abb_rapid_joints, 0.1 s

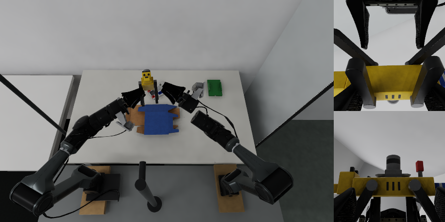R joints 33 71 -44 -32 -46 100, 258 -14 416, 43 86 28, 42 8 -90, 86. L joints -26 56 -43 59 -40 53, 238 78 415, 54 -82 19, 42 7 -90, 68. Camera -160 -27 1014, 48 1 -88, 3 -100 0
T_ROB_R: MoveAbsJ [33.0,70.8,-43.6,-32.2,-46.3,100.3], vmax, fine, tool0;
T_ROB_R: g_MoveTo 86.2;
T_ROB_L: MoveAbsJ [-26.4,55.6,-43.2,59.4,-40.3,53.2], vmax, fine, tool0;
T_ROB_L: g_MoveTo 67.7;

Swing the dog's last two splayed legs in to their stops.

T_ROB_R: MoveAbsJ [28.3,74.6,-51.5,-46.2,-46.9,112.3], vmax, fine, tool0;
T_ROB_R: g_MoveTo 93.6;
T_ROB_L: g_MoveTo 40.3;
